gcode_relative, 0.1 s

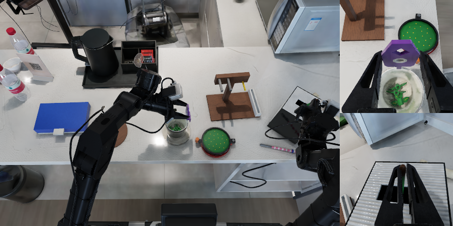R 444 -474 202, 89 -43 -15, -45 -87 -19, 7. L 417 -22 180, 6 -87 -50, -100 -8 1, 42. Camera 2 28 918, 48 1 -88, 1 -100 0

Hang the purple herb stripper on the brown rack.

T1 G91 G1 X0.2 Y0.4 Z0.3 A0.0 B0.0 C0.0 S6.2
T2 G91 G1 X0.0 Y0.0 Z0.0 A0.0 B0.0 C0.0 S0.0
